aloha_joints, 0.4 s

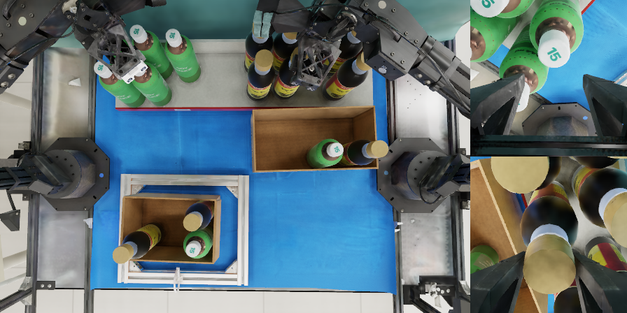R joints -35 6 -13 4 87 -19, 230 -114 288, 5 17 -98, 96 -26 0, 35. L joints 43 -5 -2 0 97 3, 227 229 302, 1 0 -100, -76 -65 0, 46. Camera 3 2 870, 6 2 -100, 0 -100 -2
[0.758, -0.096, -0.042, -0.002, 1.698, 0.058, 0.76, -0.604, 0.113, -0.226, 0.065, 1.518, -0.339, 0.58]

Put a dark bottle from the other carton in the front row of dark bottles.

[0.758, -0.096, -0.042, -0.002, 1.698, 0.058, 0.77, -0.604, 0.110, -0.155, 0.067, 1.452, -0.346, 0.00]
